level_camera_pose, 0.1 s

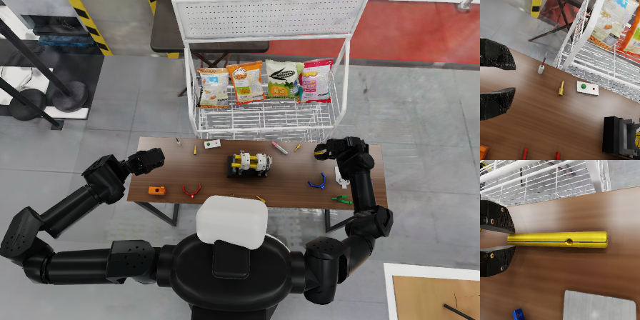R 355 1290 511, -34 92 21, -3 21 -98, 18. L -340 1139 439, 24 83 51, 32 42 -85, 25. Camera 1327, -1 94 35, 100 1 0
R589823378466592521497521402018 L415785360524583551532542415025

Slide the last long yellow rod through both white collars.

R589820377468592521496521402000 L415785360524583551533542415026
